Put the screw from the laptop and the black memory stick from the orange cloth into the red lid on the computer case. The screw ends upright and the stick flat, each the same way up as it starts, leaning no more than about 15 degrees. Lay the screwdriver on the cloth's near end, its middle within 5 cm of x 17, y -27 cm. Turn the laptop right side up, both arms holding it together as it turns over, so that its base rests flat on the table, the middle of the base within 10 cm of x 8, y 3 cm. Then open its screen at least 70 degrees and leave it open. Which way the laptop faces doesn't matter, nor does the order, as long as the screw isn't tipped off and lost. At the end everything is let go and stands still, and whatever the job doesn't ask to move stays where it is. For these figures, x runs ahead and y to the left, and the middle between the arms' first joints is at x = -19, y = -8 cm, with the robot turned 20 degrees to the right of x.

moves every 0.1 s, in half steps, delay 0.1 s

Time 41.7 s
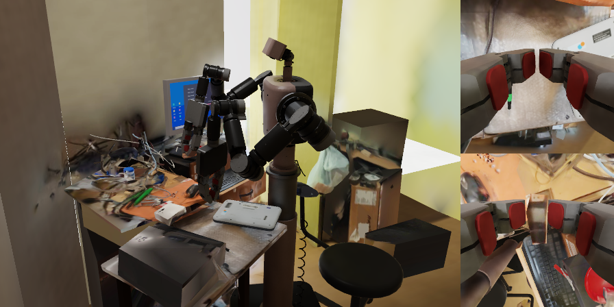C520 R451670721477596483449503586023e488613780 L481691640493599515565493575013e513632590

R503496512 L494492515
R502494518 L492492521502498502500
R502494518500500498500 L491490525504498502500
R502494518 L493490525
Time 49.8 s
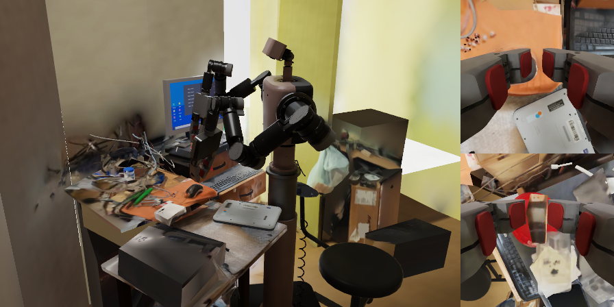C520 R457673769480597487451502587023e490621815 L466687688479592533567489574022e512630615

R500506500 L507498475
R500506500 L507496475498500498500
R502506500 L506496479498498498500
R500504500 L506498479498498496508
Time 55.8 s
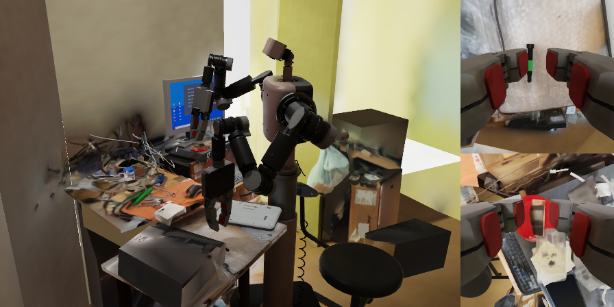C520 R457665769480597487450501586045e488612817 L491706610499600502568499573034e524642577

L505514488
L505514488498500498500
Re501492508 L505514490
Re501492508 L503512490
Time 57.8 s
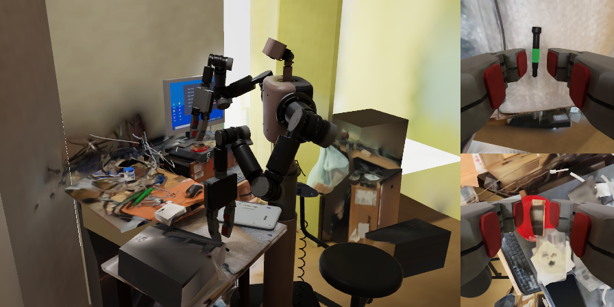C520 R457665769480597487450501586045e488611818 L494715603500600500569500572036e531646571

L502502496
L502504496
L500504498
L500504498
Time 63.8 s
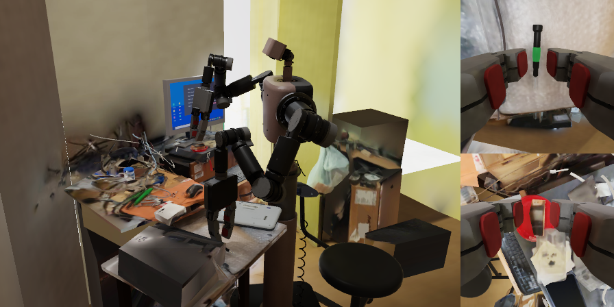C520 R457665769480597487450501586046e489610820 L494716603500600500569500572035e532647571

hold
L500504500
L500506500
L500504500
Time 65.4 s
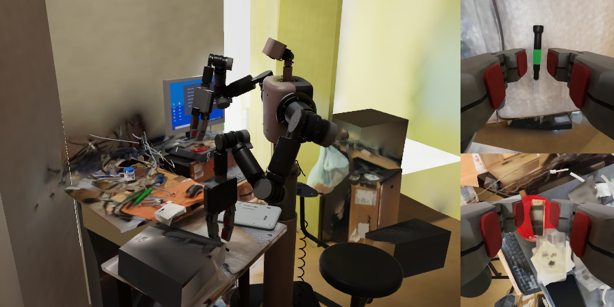C520 R457665769480597487450501586045e489610820 L493719603499600501570500572037e533648570

L500504498
L500506500
L500506500
L500504500
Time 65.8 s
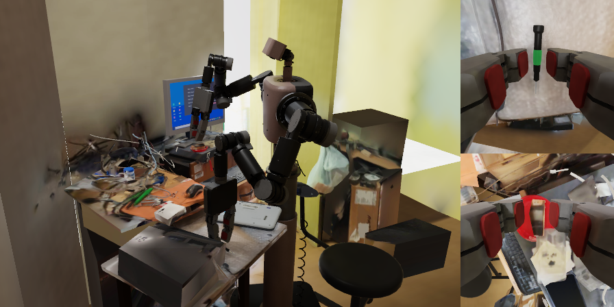C520 R457665769480597487450501586044e489610820 L493720603499600501570500572034e533648570

L500504500
L500504500
hold
L500504498
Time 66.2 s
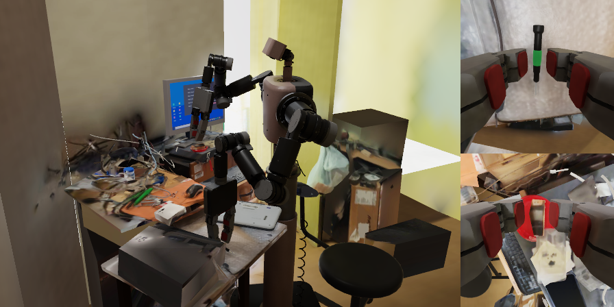C520 R457665769480597487450501586045e489610820 L493720603499600501570500572034e534648570

L500504500
L500504500e501506508
L500506500
L500506502
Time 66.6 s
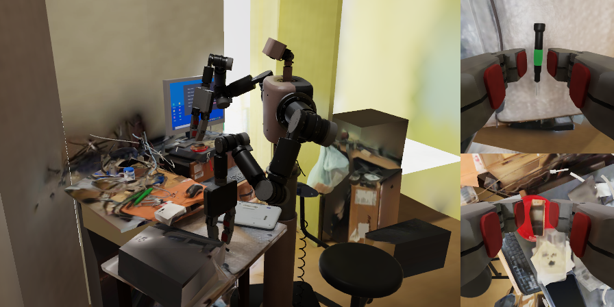C520 R457665769480597487450501586044e489610820 L493722602500600500570500572036e534649570

L500504500
L500504500
L500504500
L500504500
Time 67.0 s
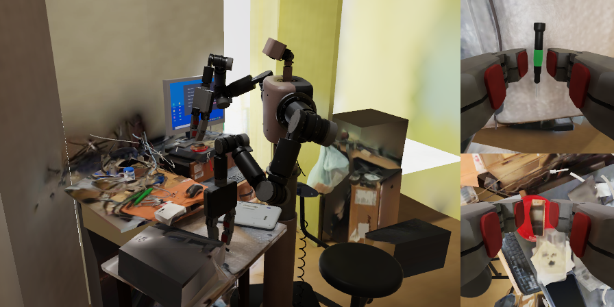C520 R457665769480597487450501586044e489610820 L493723602500600500570500572035e535649571

L500504500
L500504500
L500504500
L500504498
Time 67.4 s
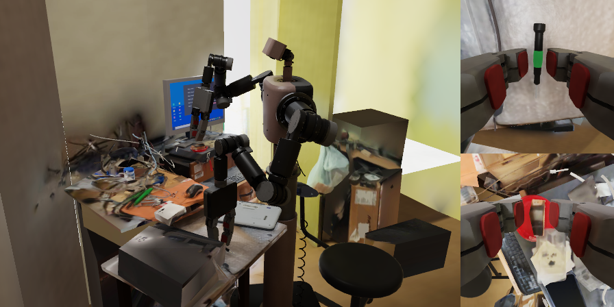C520 R457665769480597487450501586044e489610820 L493723603499600501570500572034e535650571

L500504498
L500504500
hold
L500504500
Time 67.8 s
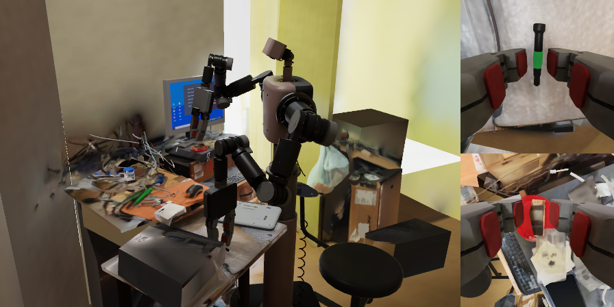C520 R457665769480597487450501586044e489610820 L493724603499600501570500572036e536650571

L500504500
hold
hold
L500498500
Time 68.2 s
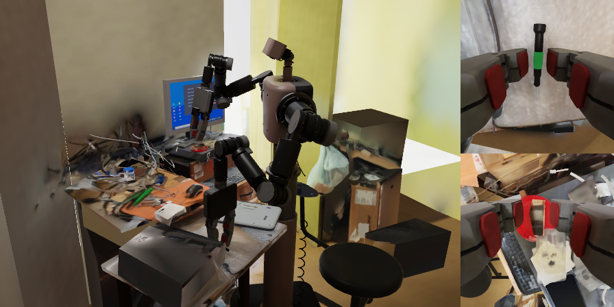C520 R457665769480597487450501586045e489610820 L493724603499600501570500572034e536650571

L502496500
L502496500
hold
hold
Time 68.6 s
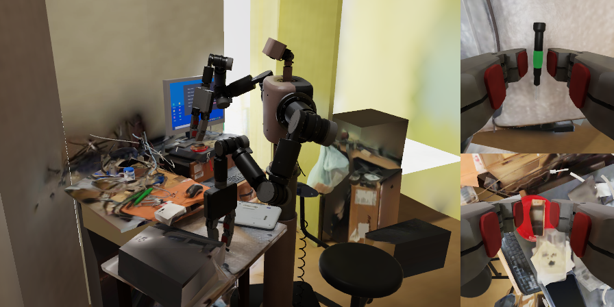C520 R457665769480597487450501586046e489610820 L493724602499600501570500572035e536650571

hold
hold
hold
hold
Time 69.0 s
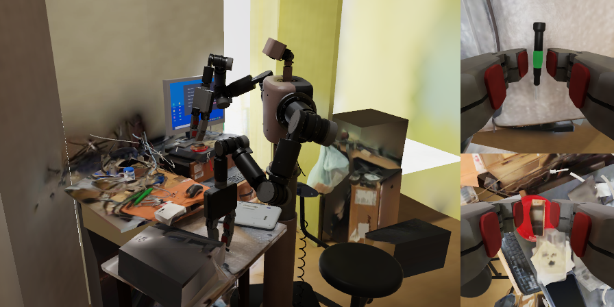C520 R457665769480597487450501586047e489610820 L493724602500600501570500572034e536650571

hold
hold
L498502500500500500490
L498502500500500500490
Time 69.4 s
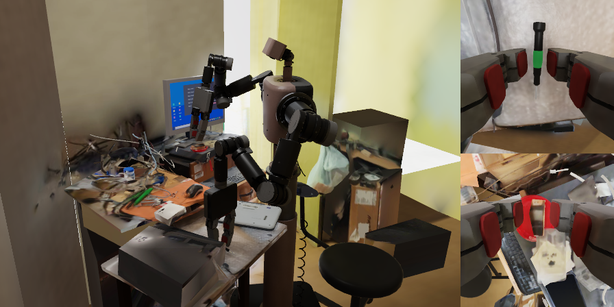C520 R457665769480597487450501586046e489610820 L493724602500600501570500572031e536650571

L500502500500500500495
L500504502
L500504500500500500496
L500504498
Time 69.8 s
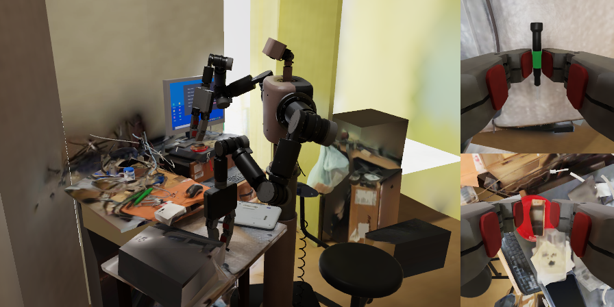C520 R457665769480597487450501586046e489610820 L493725603499600501570500572017e536650571

L498504500
L498504500
L500504500
hold
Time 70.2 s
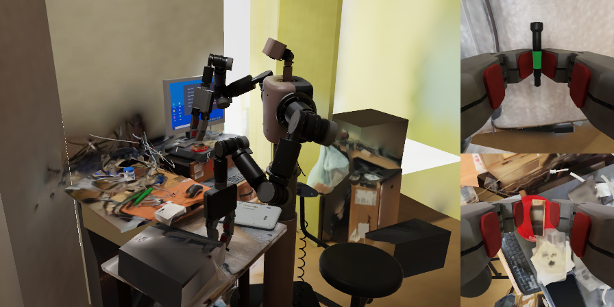C520 R457665769480597487450501586046e489610820 L493725603499600501570500572013e536650571

L500502500
hold
L498484500
L498468502
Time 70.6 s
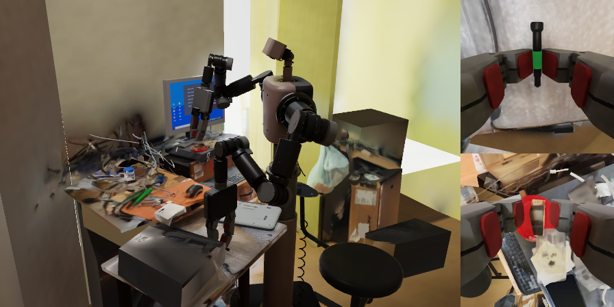C520 R457665769480597487450501586045e489610820 L493725603499600501570500572013e536651571

L493438511
L490414517
L489448513
L493488505
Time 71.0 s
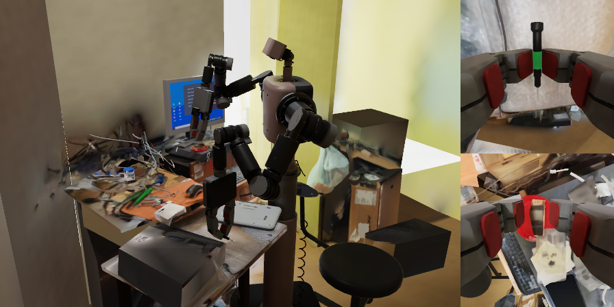C520 R457665769480597487450501586045e489610820 L493712604500600500570500572013e529646573

hold
hold
hold
hold
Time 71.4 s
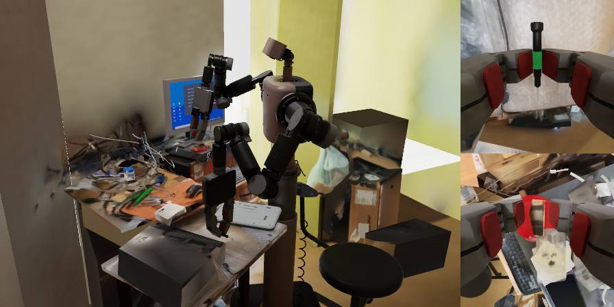C520 R457665769480597487450501586045e489610820 L492711605499600500570500571013e528645574

hold
hold
hold
hold
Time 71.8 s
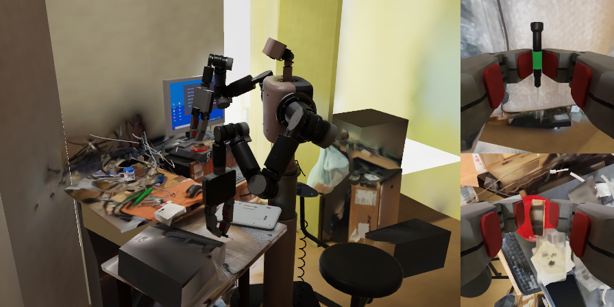C520 R457665769480597487450501586044e489610820 L492711605499600500570500572013e528645574

hold
hold
hold
hold
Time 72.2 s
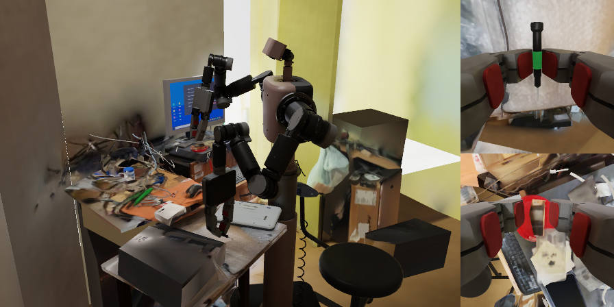C520 R457665769480597487450501586044e489610820 L492711605499600500570500572013e528645574

hold
hold
hold
hold
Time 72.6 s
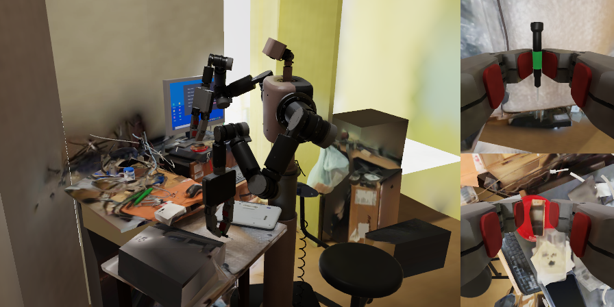C520 R457665769480597487450501586044e489610820 L492711605499600500570500572013e528645574

hold
hold
hold
hold
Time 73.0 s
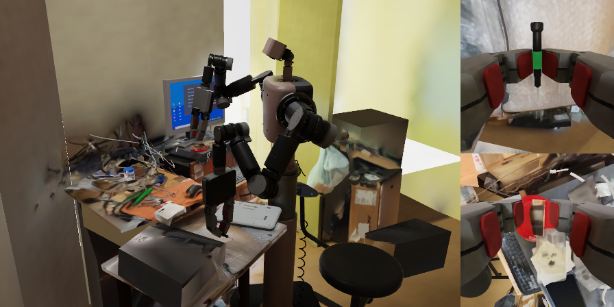C520 R457665769480597487450501586044e489610820 L492711605499600500570500572013e528645574

hold
hold
hold
hold
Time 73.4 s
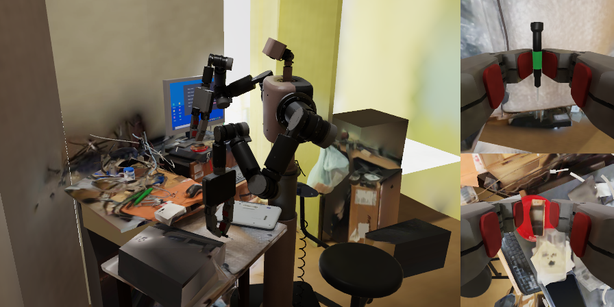C520 R457665769480597487450501586045e489610820 L492711605499600500570500572013e528645574

hold
hold
hold
hold
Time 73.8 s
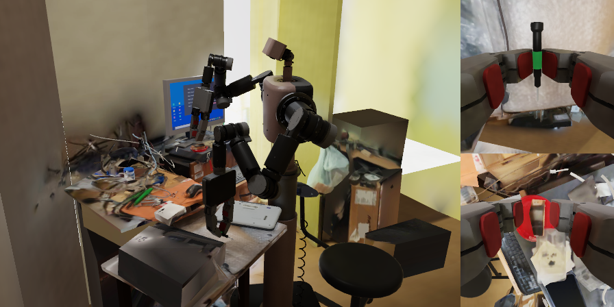C520 R457665769480597487450501586045e489610820 L492711605499600500570500572013e528645574

hold
hold
hold
hold
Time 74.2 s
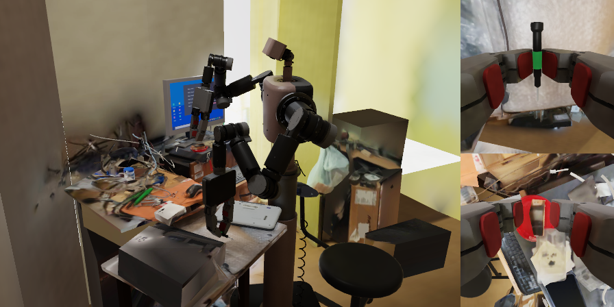C520 R457665769480597487450501586046e489610820 L492711605499600500570500572013e528645574

hold
hold
hold
hold
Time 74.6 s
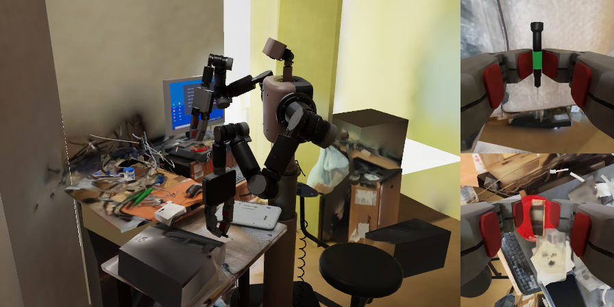C520 R457665769480597487450501586047e489610820 L492711605499600500570500572013e528645574

hold
hold
hold
hold
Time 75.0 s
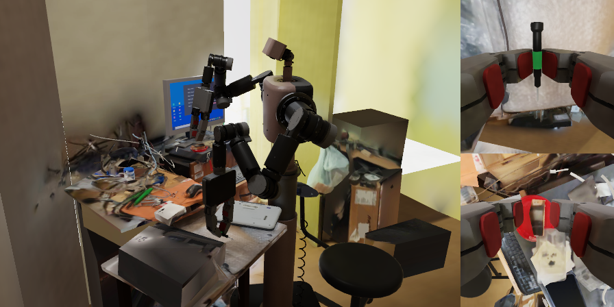C520 R457665769480597487450501586046e489610820 L492711605499600500570500572013e528645574

hold
hold
hold
hold
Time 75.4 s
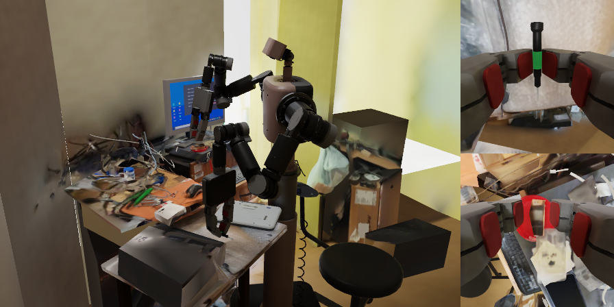C520 R457665769480597487450501586046e489610820 L492711605499600500570500572013e528645574

hold
hold
hold
hold
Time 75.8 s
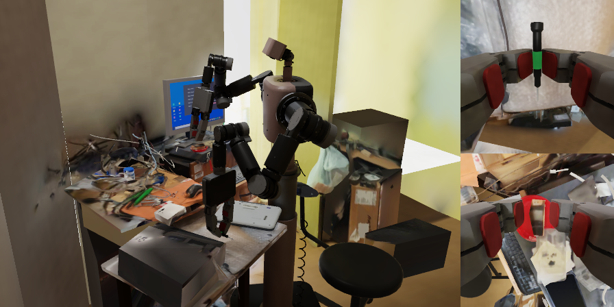C520 R457665769480597487450501586045e489610820 L492711605499600500570500572013e528645574

hold
hold
hold
hold
